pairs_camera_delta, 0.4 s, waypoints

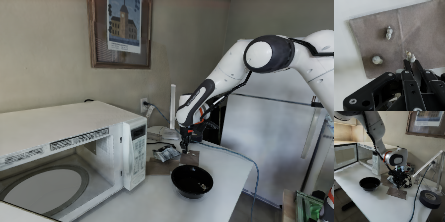R 110 237 960, 0 95 32, -43 29 -85, 10. Camera 522, 6 -96 -27

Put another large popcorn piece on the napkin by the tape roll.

position x=-5 y=+12 z=+8 rotation rx=-0.5 ry=-1.0 rz=+1.8 grip=+9
